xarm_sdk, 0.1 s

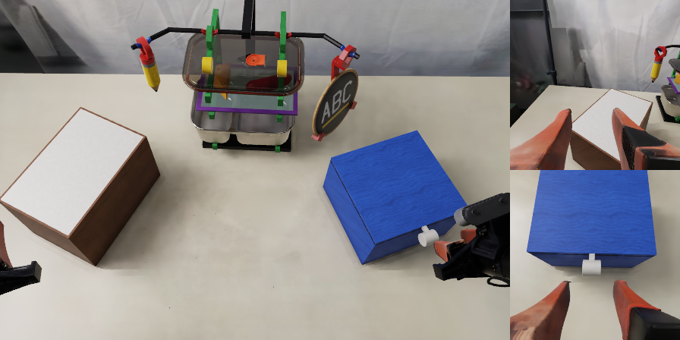R 241 -343 174, 54 21 -82, 36 -93 -1, 45. L 192 330 322, 97 19 -17, 19 -98 -3, 39. Camera -20 -20 849, 50 0 -86, 1 -100 0
right.set_servo_cartesian([241.0, -342.8, 173.9, -179.6, -35.3, 20.9])
right.set_gripper_position(365)
left.set_servo_cartesian([192.1, 330.2, 322.4, -171.3, -80.2, 2.4])
left.set_gripper_position(316)

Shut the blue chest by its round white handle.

right.set_servo_cartesian([239.1, -342.0, 177.0, -179.6, -35.1, 20.6])
right.set_gripper_position(373)
left.set_servo_cartesian([192.1, 330.3, 322.1, -171.5, -80.2, 2.7])
left.set_gripper_position(323)
